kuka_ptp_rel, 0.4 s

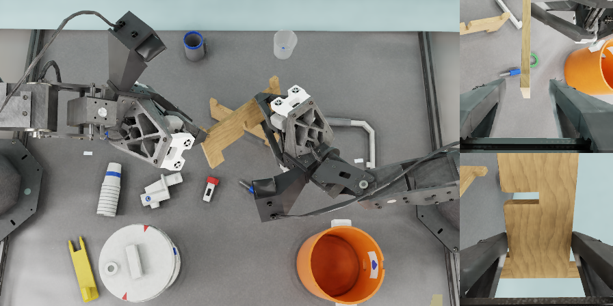R joints 13 -4 36 -81 51 24, 93 -56 225, 67 61 -44, 39 22 90, 47. L joints 2 -16 21 14 40 -55, 46 45 276, 18 -69 -70, -68 -60 42, 34. Camera -145 -12 810, 28 1 -96, 2 -100 0

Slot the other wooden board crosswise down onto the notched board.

R: GRIP(1.9)
L: PTP_REL {A1 1.39, A2 5.31, A3 -0.22, A4 -0.14, A5 -5.44, A6 1.09}
L: GRIP(26.5)
